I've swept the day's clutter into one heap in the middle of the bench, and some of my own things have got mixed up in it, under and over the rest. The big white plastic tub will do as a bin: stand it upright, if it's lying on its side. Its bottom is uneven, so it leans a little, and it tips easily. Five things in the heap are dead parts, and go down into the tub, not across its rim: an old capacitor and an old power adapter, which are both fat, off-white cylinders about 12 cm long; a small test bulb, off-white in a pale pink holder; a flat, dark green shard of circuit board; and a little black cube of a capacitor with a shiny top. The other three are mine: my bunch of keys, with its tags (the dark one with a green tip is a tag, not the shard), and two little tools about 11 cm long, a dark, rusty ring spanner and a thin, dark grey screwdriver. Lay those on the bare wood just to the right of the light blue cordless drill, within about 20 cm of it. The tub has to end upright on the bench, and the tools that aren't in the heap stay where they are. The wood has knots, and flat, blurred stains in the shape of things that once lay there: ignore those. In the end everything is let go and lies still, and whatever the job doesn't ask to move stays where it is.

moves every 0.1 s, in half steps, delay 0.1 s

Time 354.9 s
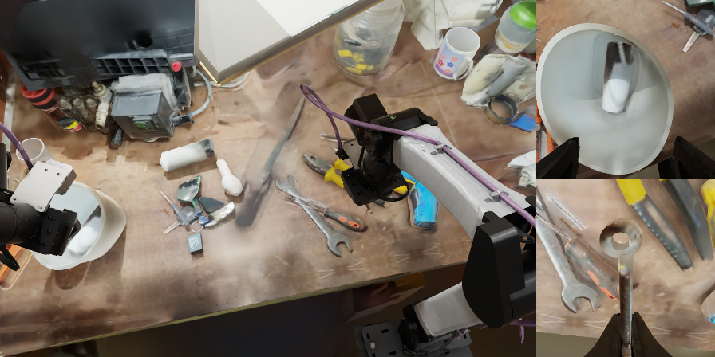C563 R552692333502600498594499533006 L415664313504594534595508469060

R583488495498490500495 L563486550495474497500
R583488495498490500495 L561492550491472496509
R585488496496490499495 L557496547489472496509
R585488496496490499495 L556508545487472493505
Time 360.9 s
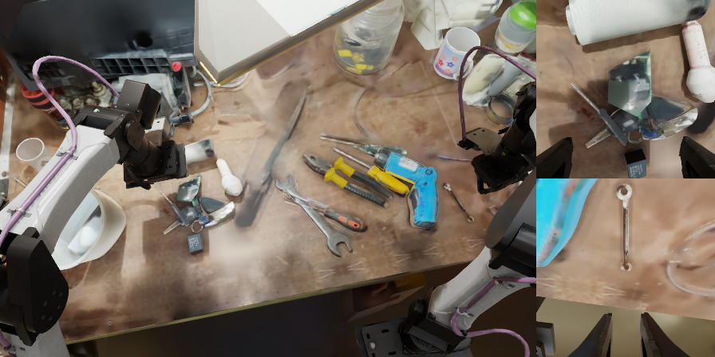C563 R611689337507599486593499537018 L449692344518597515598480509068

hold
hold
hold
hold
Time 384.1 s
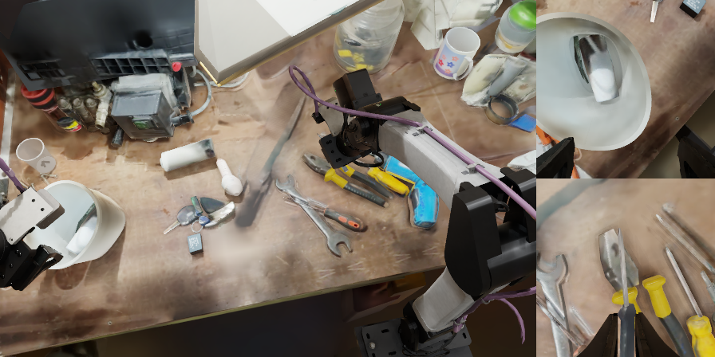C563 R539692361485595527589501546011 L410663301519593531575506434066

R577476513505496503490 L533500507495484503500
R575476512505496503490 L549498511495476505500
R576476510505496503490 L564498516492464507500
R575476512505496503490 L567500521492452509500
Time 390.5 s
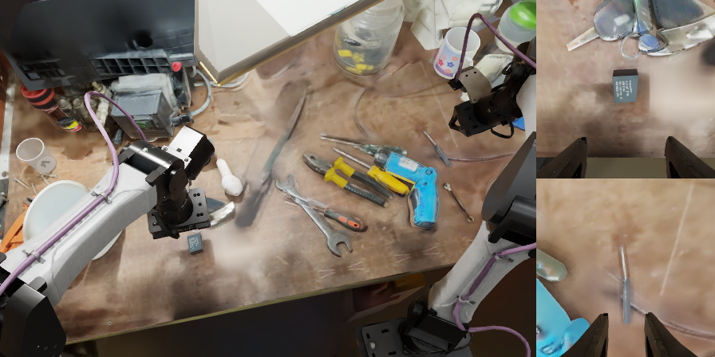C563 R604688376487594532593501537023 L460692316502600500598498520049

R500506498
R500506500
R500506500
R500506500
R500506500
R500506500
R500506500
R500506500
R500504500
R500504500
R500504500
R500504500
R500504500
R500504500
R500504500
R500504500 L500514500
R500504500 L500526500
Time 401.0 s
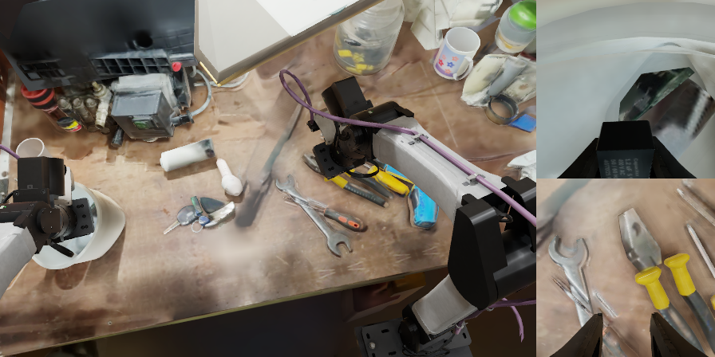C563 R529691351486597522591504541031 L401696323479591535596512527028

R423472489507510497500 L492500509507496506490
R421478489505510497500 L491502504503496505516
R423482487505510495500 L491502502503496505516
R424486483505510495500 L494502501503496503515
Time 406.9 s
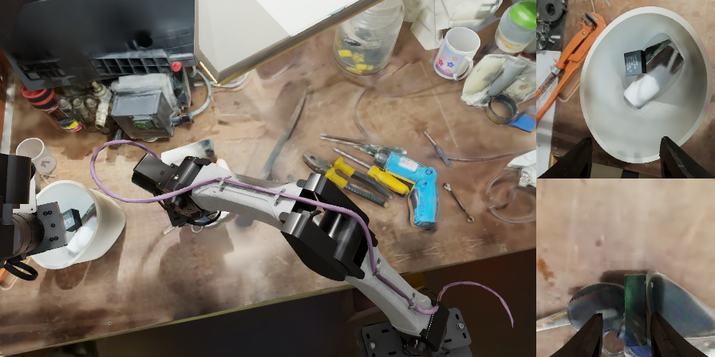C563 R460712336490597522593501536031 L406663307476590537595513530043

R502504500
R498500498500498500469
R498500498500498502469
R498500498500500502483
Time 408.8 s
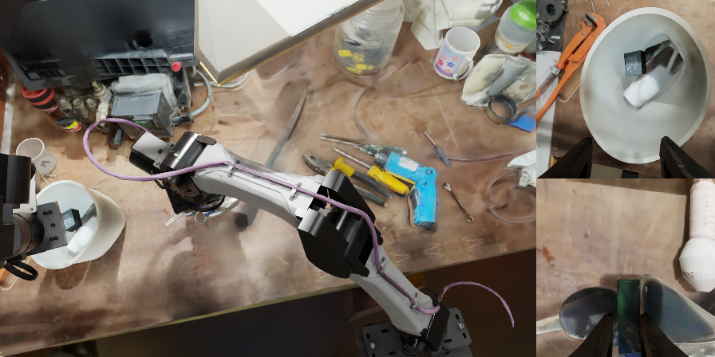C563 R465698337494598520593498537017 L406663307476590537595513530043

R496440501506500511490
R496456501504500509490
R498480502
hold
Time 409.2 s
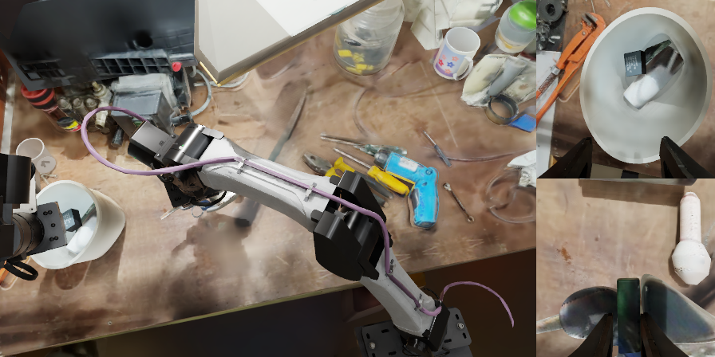C563 R464689337489597522593502537017 L406663307476590537595513530043

R500512500
R500512500
R500512500
R500512500
R500510500
R500510500
R500510500
R500510500
R500510500
R500510500
R500510500
R500510500
R500510500
R500508500
R500508500
R500506500
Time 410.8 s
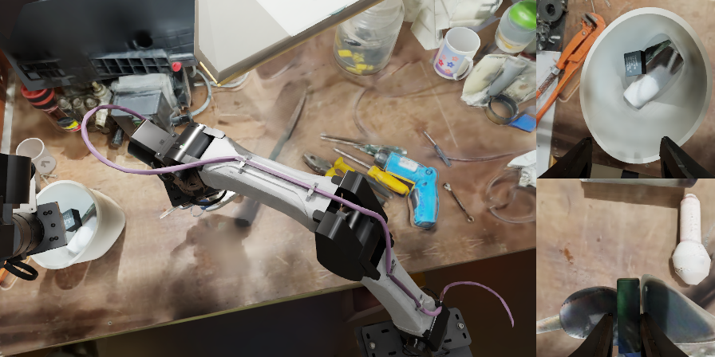C563 R464690337489597522593502537017 L406663307476590537595513530043

hold
hold
hold
R514498503500504498490
R528496504500508498490
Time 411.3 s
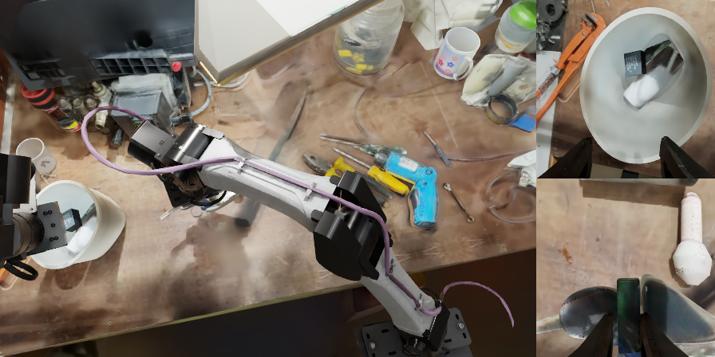C563 R465690337490597522593502537017 L406663307476590537595513530043

R554492508500514500490
R575478514502520502490
R584452518507526508490
R579430523511528515490
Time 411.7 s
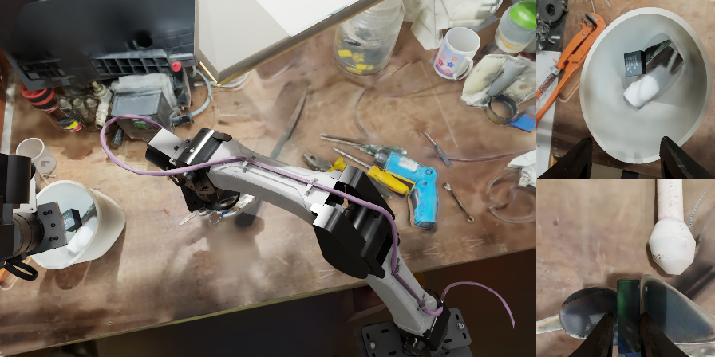C563 R477697337499599517595496530017 L406663307476590537595513530043

R575430524513528515490
R577442521512528513490
R581456522510528508490
R586462521509528506490
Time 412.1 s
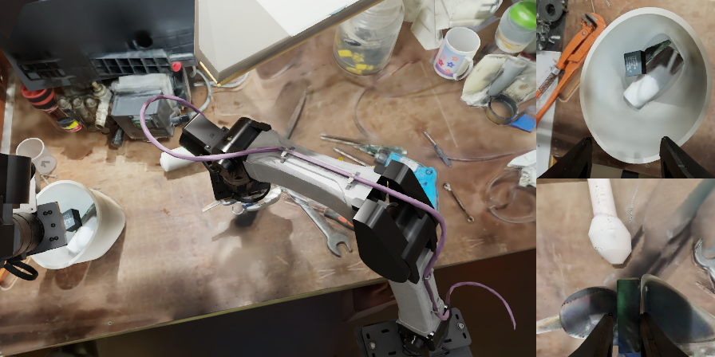C563 R490692339498598519598499518017 L406663307476590537595513530043

R586460521511528506490
R586458521511528506490
R586458521511528506490
R586460521511528506490
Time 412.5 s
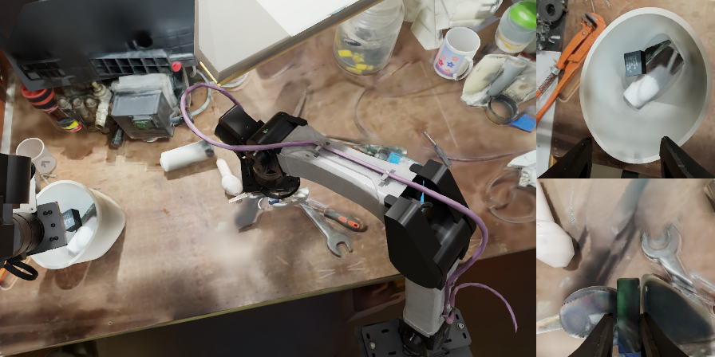C563 R505691342500598519600499504017 L406663307476590537595513530043

R588464519511528504490
R590466518511526504490
R588466517512526503490
R588466519510526502490
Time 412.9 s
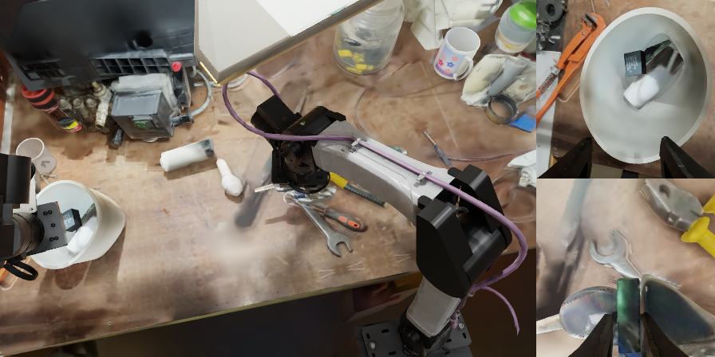C563 R519690344502598520600500490017 L406663307476590537595513530043

R588468519510526502490
R590470518510526502490
R591472514508524500490 L503500503500504500500
R589472513510524500490 L507500506
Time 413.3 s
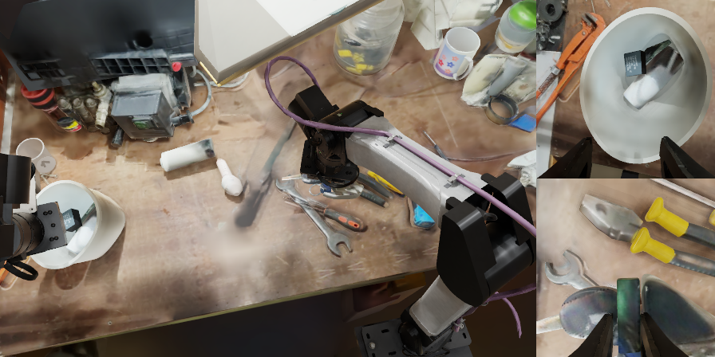C563 R534690347505598520597500475017 L406663307476590537595513530043

R589472513508522500490 L519500514500514502500
R590474511508522500490 L532500523499520504500
R590474511508520500490 L545506536499532506500
R588474511508520500490 L553512548498538508500
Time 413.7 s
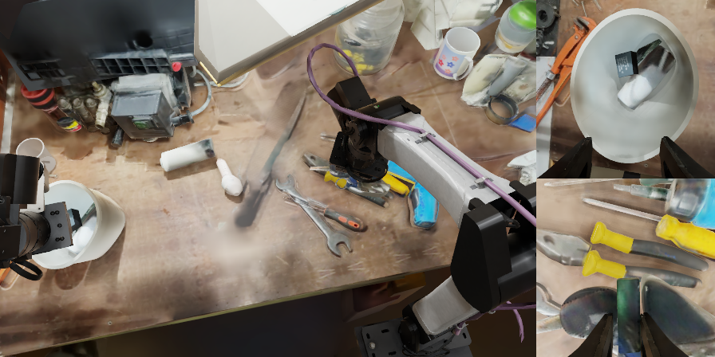C563 R549689349508598519592500462017 L410663308478590539597515520043

R588474511508518500490 L552522554499544512500
R585474512508518500490 L549532556501546515500
R586476510506518499490 L536540551501548516531
R584478510506518499490 L525548546500550518531
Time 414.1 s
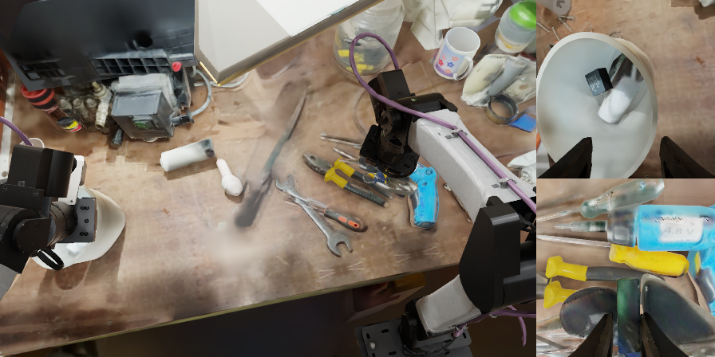C563 R564688351511598519586500450017 L418667315482589542598521498057

R581478512506518499490 L518540549500550518517
R581478513506518499490 L520530551500552518500
R580478517508520502490 L525516556499548516500
R581478522508520500490 L527508557497546514500
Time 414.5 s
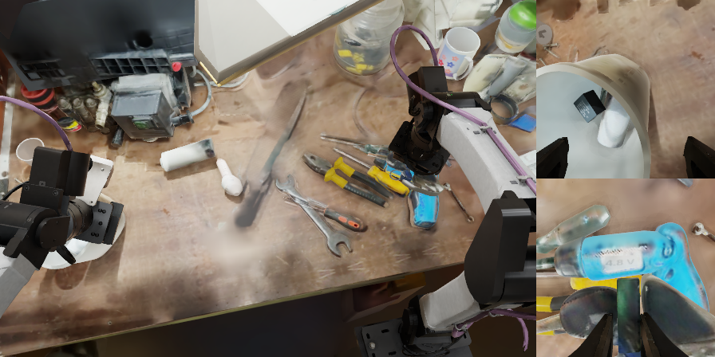C563 R579688351514598516579499439017 L420673321484588545592529475074

R582478526508520500490 L532502560497542512500
R582480528506518499490 L535490567502540509500
R584482526506520499490 L537488574505540507500
R584484526506520499490 L534494577505540507500
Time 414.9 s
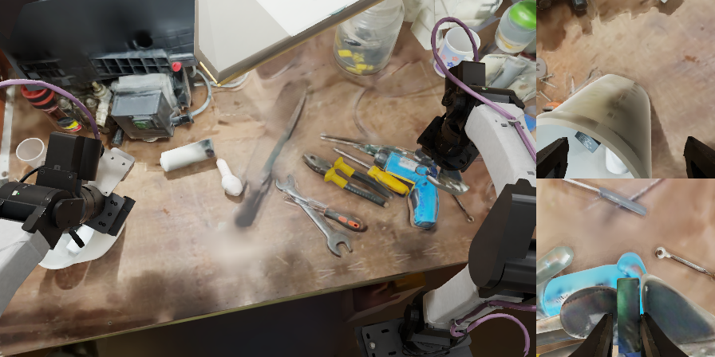C563 R593688353516598515570499428017 L424674329488589545584533457074

R583488524506520499490 L534506579507546506500
R583492524506520499490 L536516581507550506500
R582498526506522499490 L534524579509554504500
R582502526507524497490 L534528579513556505500
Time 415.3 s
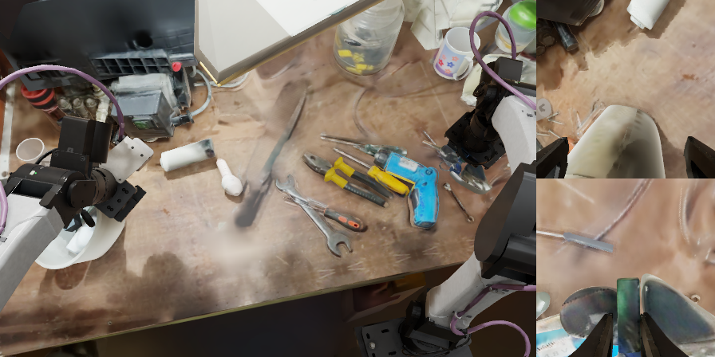C563 R608690355518598512560499420017 L429678338495588546571536439074

R578512527507524497490 L527526573516552501500
R575520524507526497490 L525528565516550501500
R568532525507530495490 L522532552512544501500
R564542524509532496490 L521536543510540500500
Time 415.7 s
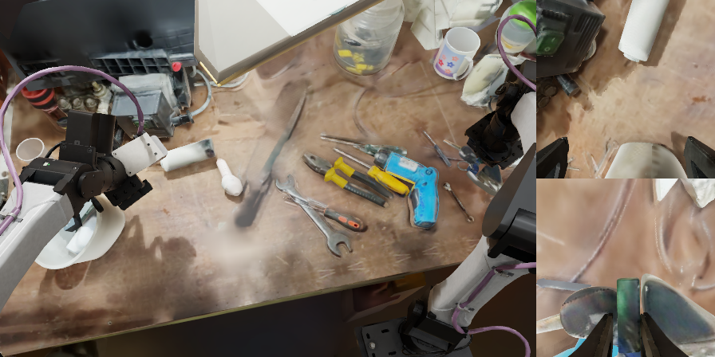C563 R619697356518598509549499413017 L433682347505585552554542427074

R552548524510530494490 L519532537508534500500
R546552522510526494490 L515528534509530498500
R531548517508518491490 L512524529507526497500
R518550510506512493490 L509522524505524497500
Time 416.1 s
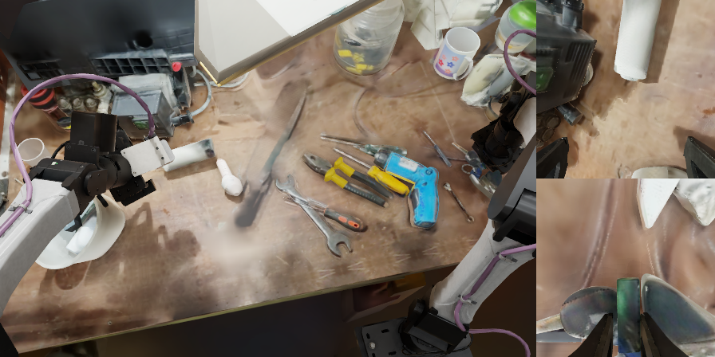C563 R625707359519598509539501408017 L436685351512583554542545421074

R511536504503508495490 L507522522503520497500
R511520506503506495490 L508522520503518497500
R510504508506506493490 L508522520503518497500
R509500504503506495490 L506522520503518497500
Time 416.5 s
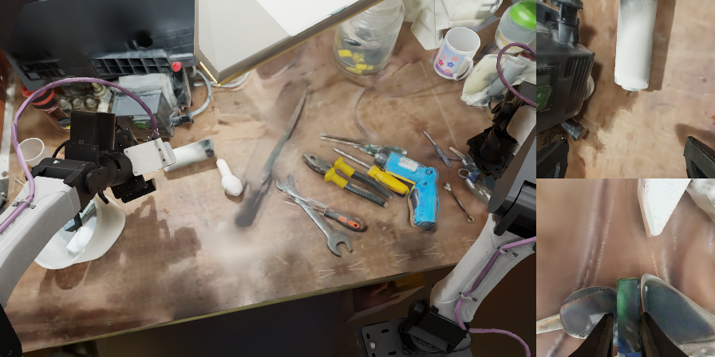C563 R626712359520597510538502407017 L437687353516582554534547419074

R506500499501506496490 L506522518503516497500
R505498497499506496490 L504522517501516496500
R505498495499504496514 L505518515501512496500
R505498495499504496514 L501516513499508496500
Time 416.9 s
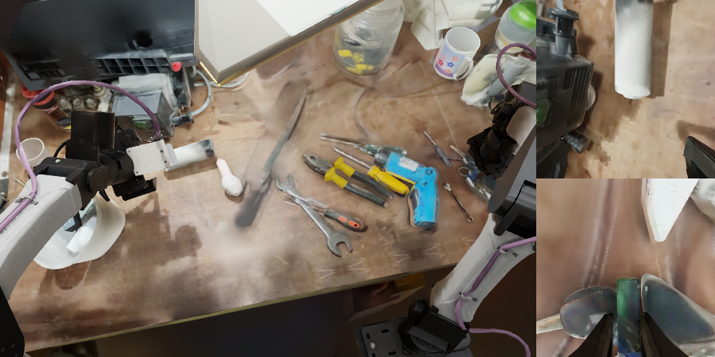C563 R626712360521597511537502407018 L438689355520582554529548417074

R503498497498504498513 L502512511501504496500
L500508510
R500490498 L500508510
R498480500 L498510508
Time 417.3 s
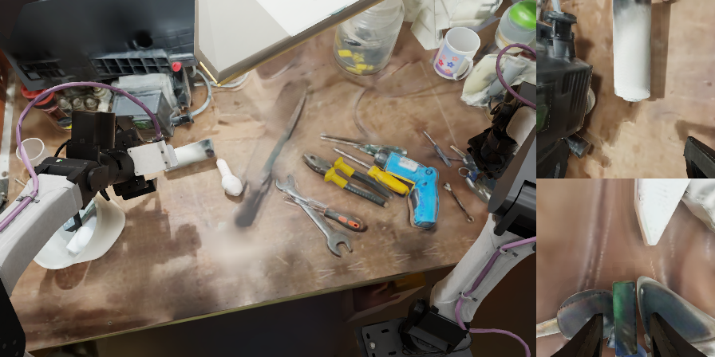C563 R627712359522597510535501406030 L438689355521581554528548417074

R498450500 L499510506
R500420500 L499508504
R501416504
R499402504
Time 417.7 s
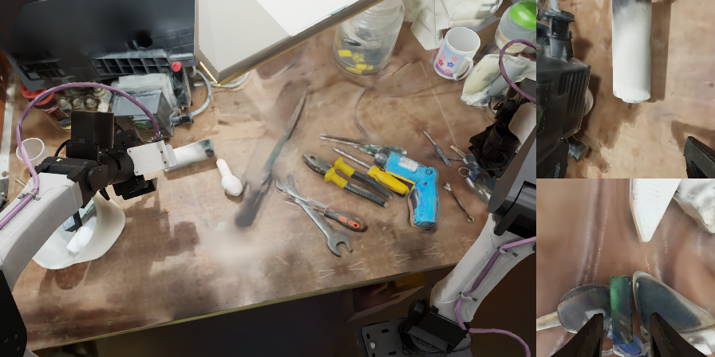C563 R627707359522597508535500406030 L438690356522581554528547417074

R497404497
R497406495
R495414495
R495424493
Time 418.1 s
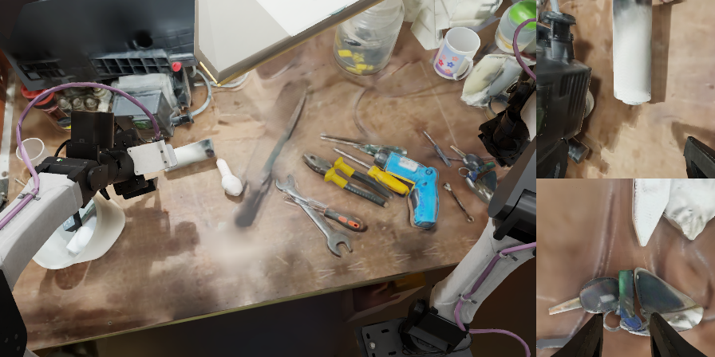C563 R627697360522597509535501406030 L438690356522581554528548417074

R495442493
R495446493
R495448495
R498444498
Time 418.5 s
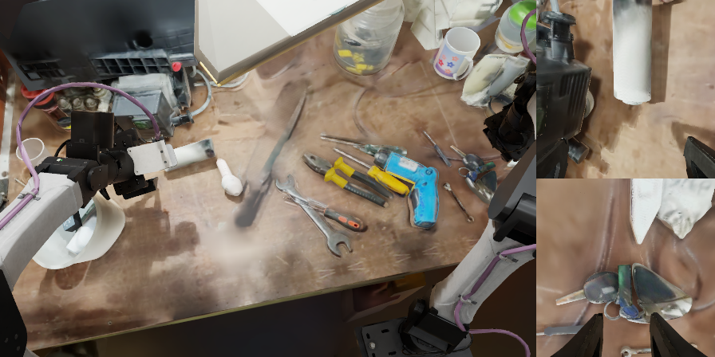C563 R627694359521597507535499406030 L438690356522581554528548417074

R498444500507498497500
R498444500507498497500
R498442500507498497500
R500444502507498497500
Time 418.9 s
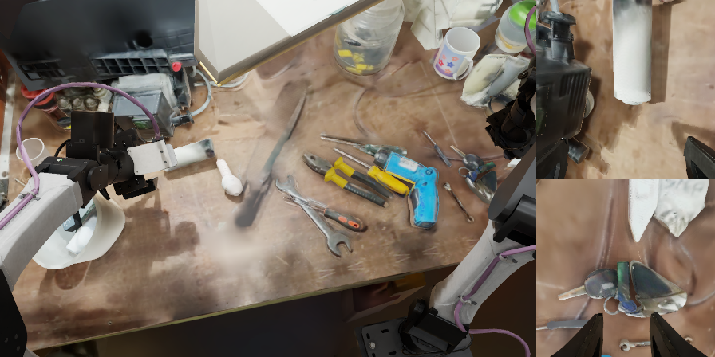C563 R627691359521597507535499406030 L438690356522581554528548417074

R500450502507498497500
R498458500
R498462500
R498462500
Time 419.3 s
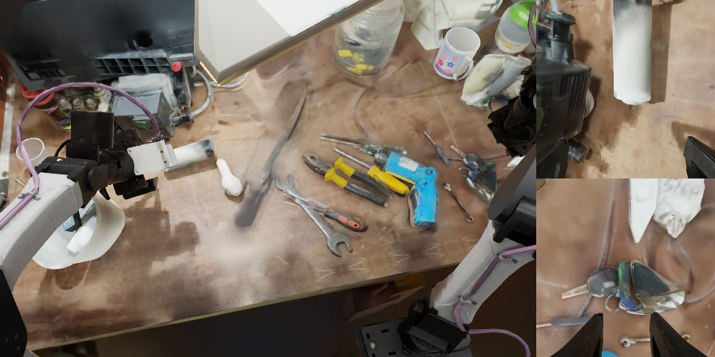C563 R627689359521597507535499406030 L438690356522581554528548417074

R500466502507498497500
R500476502
R500492502
R498504500
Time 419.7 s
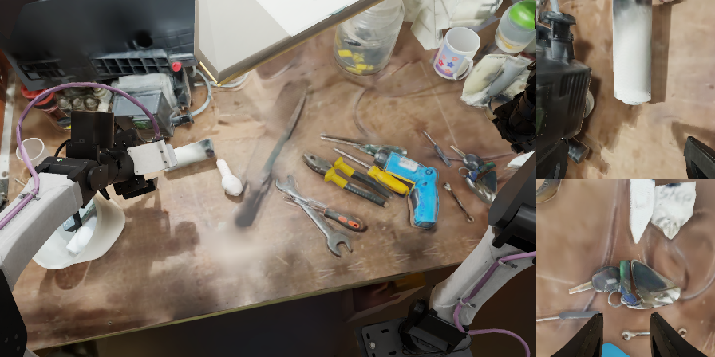C563 R627684359523597511535502406030 L438690356522581554528548417074

R498508500
R500508502
R500508502
R500508502
R500508502
R500508502
R500508502
R500508502
R500506502
R500506502
R500506500
R500506500
R500504500
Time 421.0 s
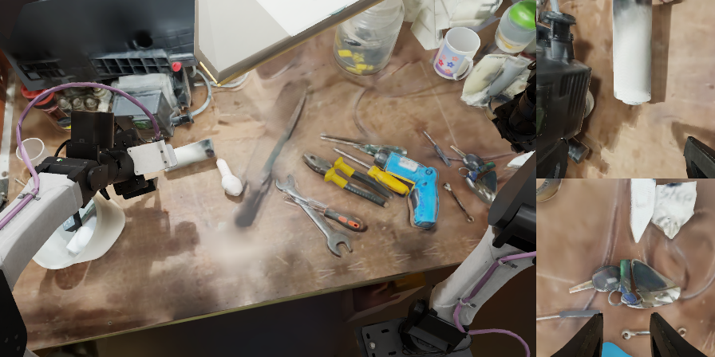C563 R627684359522597510536502407030 L438690356522581554528548417074

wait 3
L503512507
L508522512
L513546525
L521558537500500498500
L525566546
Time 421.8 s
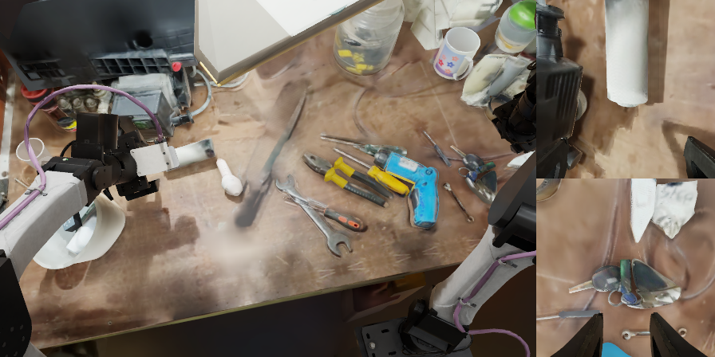C563 R627684359522597510536502407030 L438698358522583551528545415074

L528562551505500497500
L531544556511500496500
L532530558513500497500
L528512551513500497500
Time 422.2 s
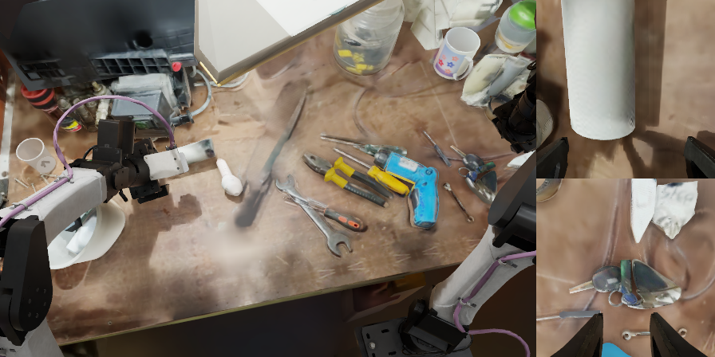C563 R627684359522597510536502407030 L440711362521585549528542414074

L524502542513500497500
L518492530511500496500
L516492520507500497500
L515490514505500497500
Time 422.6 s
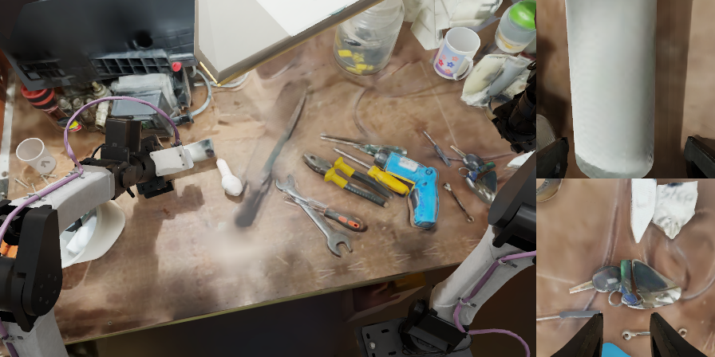C563 R627684359522597510536502407030 L441713366522583551528545415074

L516492512
L514492509
L514492509
L512492509504500499460
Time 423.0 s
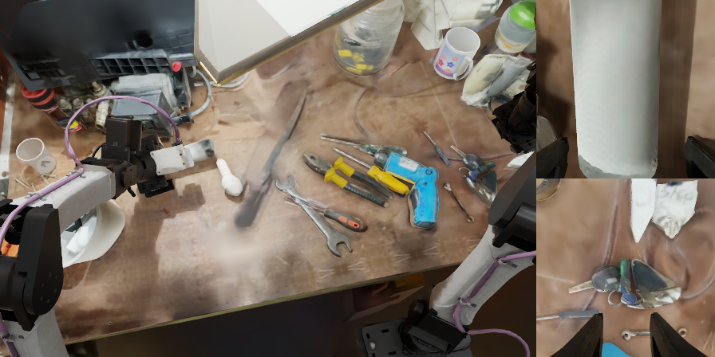C563 R627684359522597510536502407030 L442713367522583552529545416074

L509492508504500499460
L505494505502500498460
L502498502500500500460
L500496502502500500460
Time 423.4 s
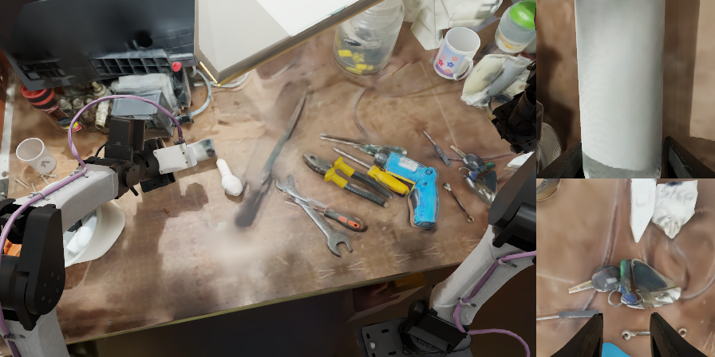C563 R627684359522597510536502407030 L443712367522582553529546416047

L500496502502500500460
L500486500
L498478500
L496446489
L494416480
L491380467
